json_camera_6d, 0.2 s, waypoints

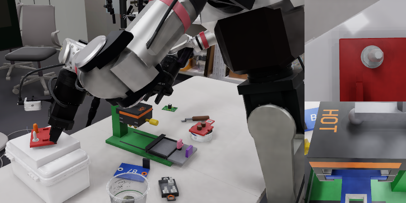R -2 -7 1165, -44 80 -40, -84 -21 50, 40. L -277 94 848, -40 88 24, -30 -37 88, 24. Camera 590, 0 -92 -39
{"right": {"position": [-0.002, -0.007, 1.165], "rotation": [-0.312, -0.559, -0.768, -0.841, -0.213, 0.497], "gripper": 0.040}, "left": {"position": [-0.277, 0.094, 0.848], "rotation": [-0.865, -0.282, -0.414, -0.299, -0.372, 0.878], "gripper": 0.024}}

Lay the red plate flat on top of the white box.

{"right": {"position": [-0.002, -0.007, 1.165], "rotation": [-0.311, -0.559, -0.768, -0.841, -0.213, 0.496], "gripper": 0.040}, "left": {"position": [-0.276, 0.103, 0.852], "rotation": [-0.867, -0.281, -0.413, -0.298, -0.371, 0.879], "gripper": 0.012}}
